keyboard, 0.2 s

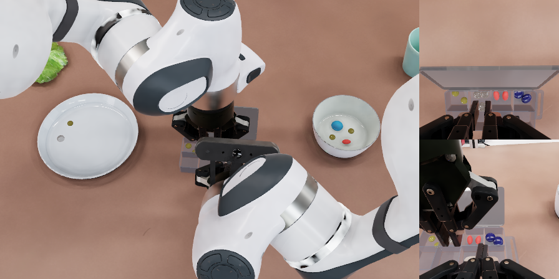R 29 825 448, 8 62 78, 100 0 -10, 1. L -13 818 479, -1 100 0, 99 1 -10, 12. Camera 854, -2 86 52, 100 2 0

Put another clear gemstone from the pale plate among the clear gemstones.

R> x1 L> d1 x12
